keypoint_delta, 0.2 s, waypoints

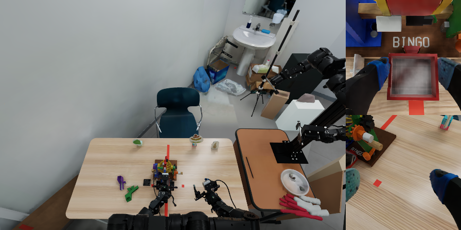R 159 1077 323, -41 43 80, 89 0 46, 75. L -56 1235 384, 3 70 71, 100 0 -4, 52. Camera 1273, -1 78 62, 100 1 0

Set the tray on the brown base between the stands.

R500500500496500499505500502 L501502500459498503540498499
